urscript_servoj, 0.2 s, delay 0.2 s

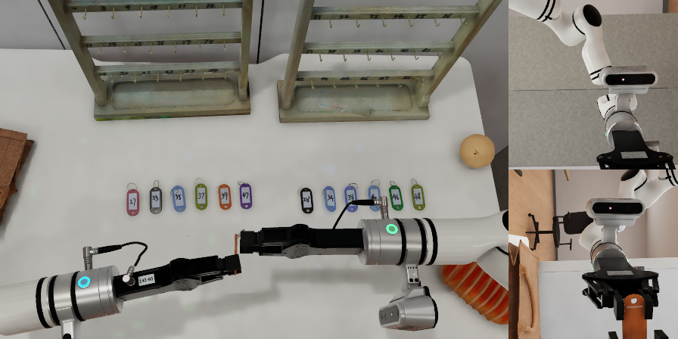R joints 19 96 -113 -62 140 79 -201, 281 -21 278, 1 100 -1, 0 1 100, 35. L joints -8 -93 130 77 -154 -59 216, 254 3 278, 19 -98 4, -1 -4 -100, 21. Camera 151 3 866, 36 -5 -93, -2 -100 4
servoj([0.3384, 1.6744, -1.9716, -1.0893, 2.4405, 1.3842, -3.5028]) # right
rq_move(109) # right
servoj([-0.1341, -1.6198, 2.2706, 1.3426, -2.6916, -1.0356, 3.7629]) # left
rq_move(170) # left

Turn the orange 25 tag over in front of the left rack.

servoj([0.3421, 1.5233, -1.9405, -1.0863, 2.4137, 1.4004, -3.4813]) # right
rq_move(108) # right
servoj([-0.1280, -1.4817, 2.2443, 1.3475, -2.6656, -1.0085, 3.7412]) # left
rq_move(191) # left
